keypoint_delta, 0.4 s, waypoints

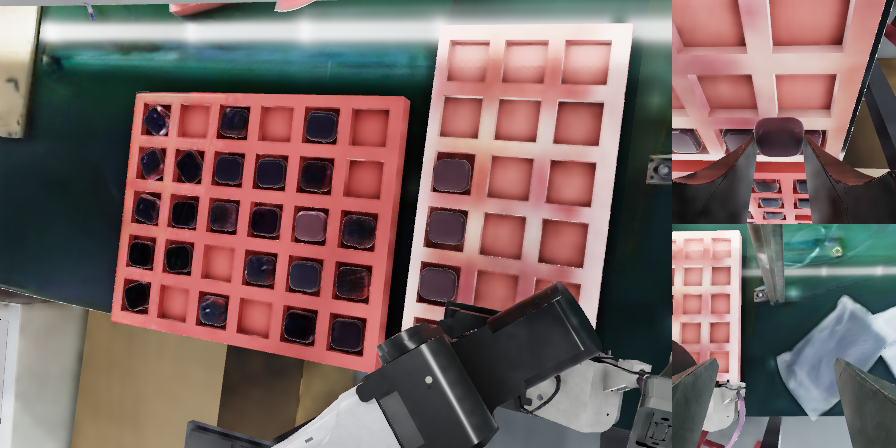R 76 417 -60, 12 57 81, 99 2 -15, 87. L -134 659 -76, 5 100 3, -17 4 -98, 34. Camera 723, -40 92 6, 92 40 0

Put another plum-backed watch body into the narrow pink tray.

R500500500500500500500499500 L509504484505499514500499492
